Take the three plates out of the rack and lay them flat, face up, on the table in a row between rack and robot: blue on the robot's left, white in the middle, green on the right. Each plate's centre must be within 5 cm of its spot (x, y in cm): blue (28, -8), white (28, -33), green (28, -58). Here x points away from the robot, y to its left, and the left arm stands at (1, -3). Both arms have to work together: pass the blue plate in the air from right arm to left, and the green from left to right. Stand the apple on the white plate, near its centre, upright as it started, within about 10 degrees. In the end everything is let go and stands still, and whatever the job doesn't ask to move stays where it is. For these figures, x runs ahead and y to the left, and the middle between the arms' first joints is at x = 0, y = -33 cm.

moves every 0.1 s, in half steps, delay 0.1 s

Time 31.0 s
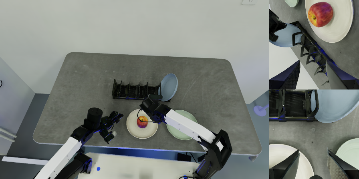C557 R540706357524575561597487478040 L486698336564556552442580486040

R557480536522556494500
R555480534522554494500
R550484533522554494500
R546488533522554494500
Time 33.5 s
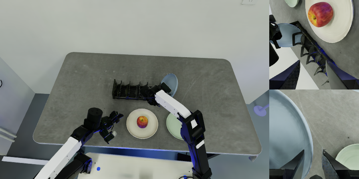C557 R563710376571555544555496417024 L486698336564556552442580486040

R505502508500498500476
R500498504500498500476
R498496502500498500489
R498498500500498500495
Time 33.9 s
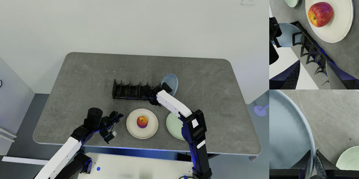C557 R564710377570555545556496417005 L486698336564556552442580486040

R498498500500498500495
R498498500500500502495
R502482500
R508464499
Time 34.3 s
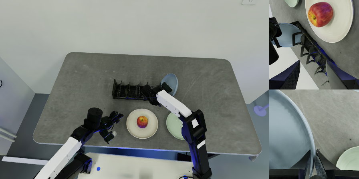C557 R564710377570555544556496417005 L486698336564556552442580486040

R518420501
R528386500
R513382479500490506495
R495396458497482510495
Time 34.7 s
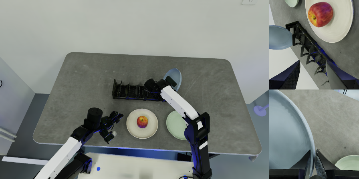C557 R567692376569556546557498418005 L486698336564556552442580486040

R464444444493470521495
R444486440492464527495
R430514443492460533495
R428522447494460532495
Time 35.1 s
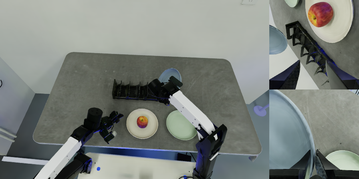C557 R558686362545570556575504434005 L486698336564556552442580486040

R426520447496460534495
R426518449496460534495
R424516449497460536495
R424518447497458536495
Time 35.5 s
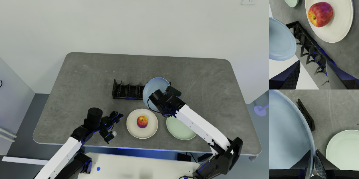C557 R546691351515579560587518454005 L486698336564556552442580486040

R424516445495458536495
R422514445495458536495
R433508459498466530495
R446502468500474524495
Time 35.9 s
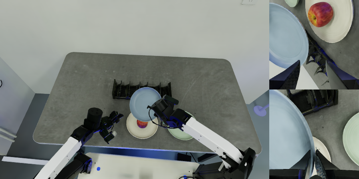C557 R535695340487582556591532474005 L486698336564556552442580486040

R467496486501486516495
R482492497503494510495
R488490503503498508495
R490490503502498506495
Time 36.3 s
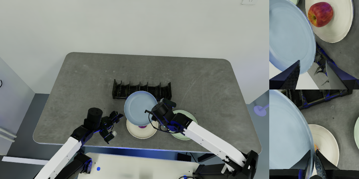C557 R533696339483582555591535477005 L486698336564556552442580486040

R490490503502498506495
R490490503502498506495
R492492503502498506495
R494494502
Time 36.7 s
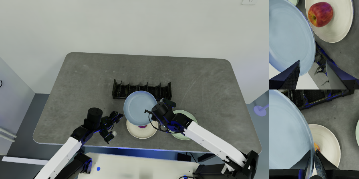C557 R531695339480581555590537478005 L486698336564556552442580486040

hold
hold
hold
L515512507498500500484
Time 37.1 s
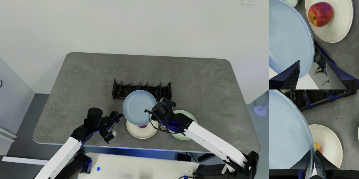C557 R531695339480581556590537479005 L487699336564556552441580486037

L527524516498502500484
L530528524498500500491
L530524526
L521516521
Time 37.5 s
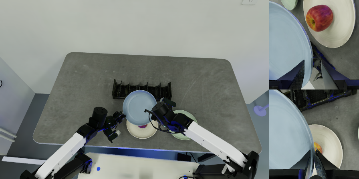C557 R531695339480581556590538479005 L493704340565558550441579485026

L513510515
L507502510502496498475
L502500506500498498475
L500498502500498500488
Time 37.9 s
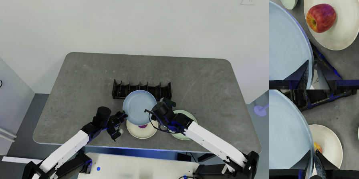C557 R531695339480581556590538479005 L494705341565557551441580486007

L498500502500498500495
L498500502500498500495
L498500502500498500495
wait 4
R502500500500500500521
R502500500500500500521
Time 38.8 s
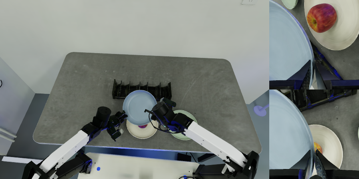C557 R531694340479580556590538479017 L494705341564557552441579485006

R502500498500500500515
R502504498 L504496498
R502504498 L504496500
L504496500
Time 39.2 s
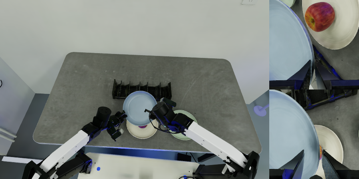C557 R531694340479580556590538479025 L494706341564558551441579484006

L504496498
R504494494 L502496500
R505486490
R511470479 L481502493496496502495
R514456471 L461506489490490505495
R532460472500504500534 L422520475479480510495
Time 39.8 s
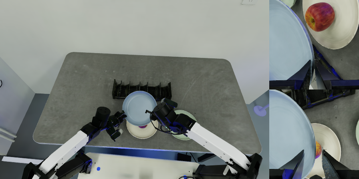C557 R533690336479580556590538480025 L490705340562558552441579482006

R546472477500504498534 L395530465471472512495
R563486486500502498521 L383534456467468514495
R573498489 L382536452465470516495
R557504490 L382534452465472514495
